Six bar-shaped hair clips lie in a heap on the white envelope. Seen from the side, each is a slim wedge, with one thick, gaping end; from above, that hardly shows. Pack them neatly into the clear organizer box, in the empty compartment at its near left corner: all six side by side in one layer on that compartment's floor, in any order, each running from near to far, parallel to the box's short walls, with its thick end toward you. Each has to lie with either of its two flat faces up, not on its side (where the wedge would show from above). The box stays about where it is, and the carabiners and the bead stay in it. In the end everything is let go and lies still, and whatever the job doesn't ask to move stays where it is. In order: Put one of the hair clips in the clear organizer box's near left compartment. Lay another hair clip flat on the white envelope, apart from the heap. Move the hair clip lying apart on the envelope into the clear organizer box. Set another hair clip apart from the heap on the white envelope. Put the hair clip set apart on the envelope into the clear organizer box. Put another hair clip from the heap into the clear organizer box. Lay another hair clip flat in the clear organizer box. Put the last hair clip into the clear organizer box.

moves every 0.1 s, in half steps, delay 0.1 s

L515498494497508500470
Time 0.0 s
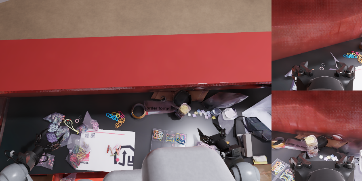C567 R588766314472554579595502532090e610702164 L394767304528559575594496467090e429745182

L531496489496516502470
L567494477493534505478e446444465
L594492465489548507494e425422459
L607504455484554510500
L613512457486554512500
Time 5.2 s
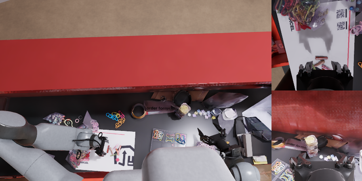C567 R588766314472554579595502532090e610702164 L458806286524597497513500599060e389665283

hold
L500508500494500501500
L498518499489500501500
L498524503490502503500
L498524503492502501500
L499518502
L498516503497498500500
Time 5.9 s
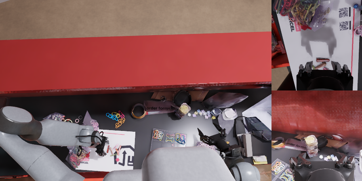C567 R588766314472554579595502532090e610702164 L458811285523597489514508599060e392667287

L502510501
L502506501
L502504501
hold
L503500502500502500475
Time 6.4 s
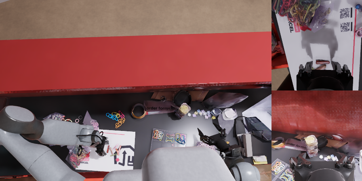C567 R588766314472554579595502532090e610702164 L457813285523597488513509599060e392669289

L503500502500502500475
L502500501500500500483
L500500500500500500494
L500500500500500500494
L500500500500500500494
L500484500500500500504
L500466500
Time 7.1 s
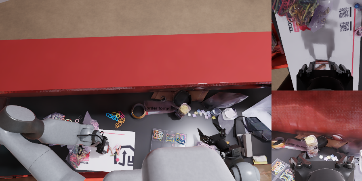C567 R588766314472554579595502532090e610702164 L458812286523597488514509599043e393668289

L517448501
L534438499
L578454501502500497500
L613476503
L629488495502502497500
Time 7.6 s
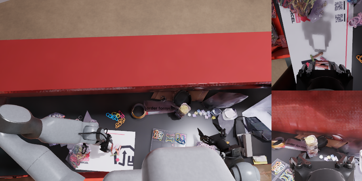C567 R588766314472554579595502532090e610702164 L467802287523597489512508599043e395664289

L629490498505504497500
L628494497
L626496498502502497500e598528573
L624500504e611522570
L622504504504502498500
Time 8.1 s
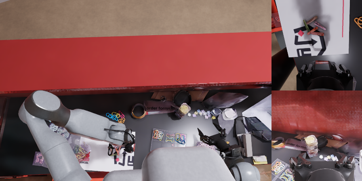C567 R588766314472554579595502532090e610702164 L499800287525596492513505599043e414674306

L623510506505500497500
L624510504e616528541
L620512506502500497500e624516534
L617512513507502498500
L578518508
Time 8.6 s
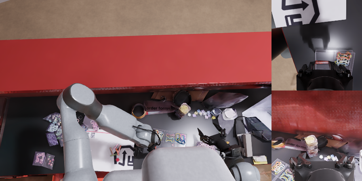C567 R588766314472554579595502532090e610702164 L530803287527596495513502599043e440681317

L546520503
L515514504
L504504501e512496501
Le506490502
hold
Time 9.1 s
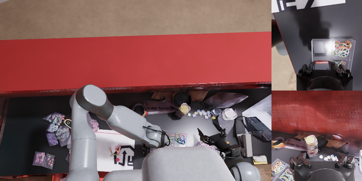C567 R588766314472554579595502532090e610702164 L539805288527596495513501599043e450686318

hold
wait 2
L496514502
L492528501
L490532500
L494530498
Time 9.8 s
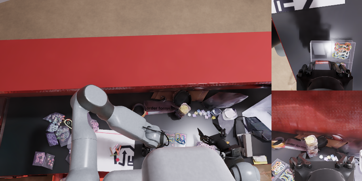C567 R588766314472554579595502532090e610702164 L538808289528596496513500599043e450686318

L494530498500500500490
L500500500
L500500500500500500504
L500502500
hold
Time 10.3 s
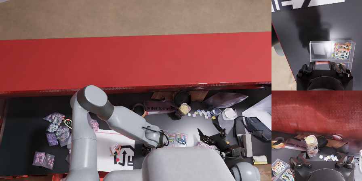C567 R588766314472554579595502532090e610702164 L538809289529596496514500599042e450687318

L500494500
hold
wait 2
L497502498499502502500
L494504498499504502500
L494510501
